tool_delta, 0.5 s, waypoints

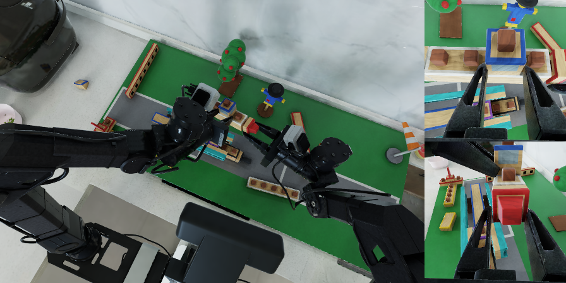R 101 531 189, -80 4 59, 59 6 80, 31. L 26 506 219, 58 53 62, 80 -23 -56, 31. Camera 740, 0 96 29, 100 0 0

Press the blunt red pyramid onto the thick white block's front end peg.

R497497507501500501469 L502512498495501500469
